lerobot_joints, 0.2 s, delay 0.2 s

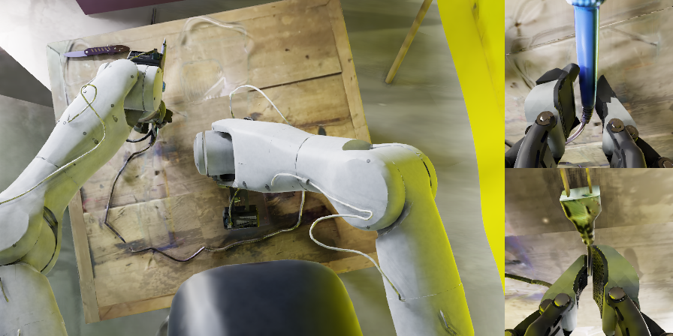R joints 15 -101 -51 -72 -93 -41 -22, 380 31 25, -1 1 -100, -4 100 1, 4. L joints 16 -68 -5 -56 7 23 -71, 502 183 31, 0 0 -100, -15 -99 0, 13. Camera 190 -3 1235, 16 -1 -99, -6 -100 0
{"right_j1.pos": 15.1, "right_j2.pos": -100.5, "right_j3.pos": -51.3, "right_j4.pos": -71.9, "right_j5.pos": -93.5, "right_j6.pos": -40.9, "right_j7.pos": -21.9, "right_grip.pos": 3, "left_j1.pos": 15.6, "left_j2.pos": -67.6, "left_j3.pos": -5.4, "left_j4.pos": -55.8, "left_j5.pos": 7.2, "left_j6.pos": 23.4, "left_j7.pos": -70.8, "left_grip.pos": 11}

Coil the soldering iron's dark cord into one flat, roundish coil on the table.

{"right_j1.pos": 17.4, "right_j2.pos": -107.8, "right_j3.pos": -53.2, "right_j4.pos": -72.5, "right_j5.pos": -104.1, "right_j6.pos": -33.3, "right_j7.pos": -29.8, "right_grip.pos": 0, "left_j1.pos": 14.6, "left_j2.pos": -67.1, "left_j3.pos": -3.3, "left_j4.pos": -56.8, "left_j5.pos": 8.9, "left_j6.pos": 13.4, "left_j7.pos": -71.2, "left_grip.pos": 0}
